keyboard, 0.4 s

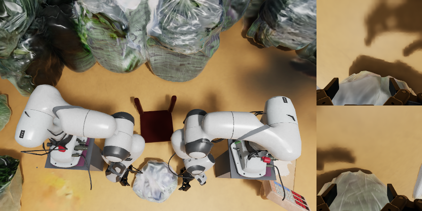R 155 1555 118, -48 81 -35, 4 -38 -93, 88. L -176 1572 147, 35 86 -37, 24 30 92, 88. Camera 1648, 1 91 41, 100 -1 0

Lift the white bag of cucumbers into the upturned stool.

R> a20 f2 w1 L> d20 f2 s2
